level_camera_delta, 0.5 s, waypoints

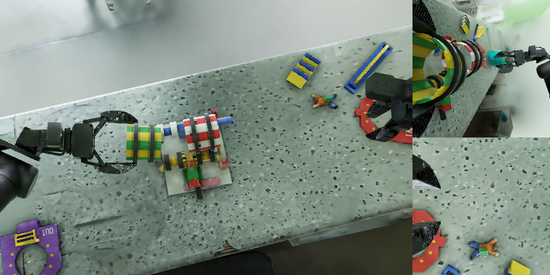R 415 899 329, -19 98 2, 13 1 99, 47. L -163 892 281, 98 21 4, 0 17 -98, 96. Camera 1018, 0 95 31, 100 0 0

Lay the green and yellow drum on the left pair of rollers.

R500500500500500500498 L534495507490486484459
